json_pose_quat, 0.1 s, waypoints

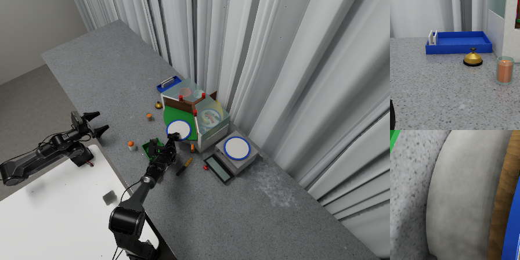R 392 -25 71, 72 45 -53, 46 27 85, 93. L 177 312 93, 100 -5 -6, -5 -100 0, 100. Camera 111 -516 1065, 34 41 -84, 77 -64 0
{"right": {"position": [0.392, -0.025, 0.071], "rotation": [0.230, 0.429, 0.763, 0.425], "gripper": 0.093}, "left": {"position": [0.177, 0.312, 0.093], "rotation": [0.017, 0.726, -0.018, 0.687], "gripper": 0.100}}

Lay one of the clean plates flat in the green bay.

{"right": {"position": [0.396, -0.021, 0.056], "rotation": [0.223, 0.432, 0.776, 0.402], "gripper": 0.094}}
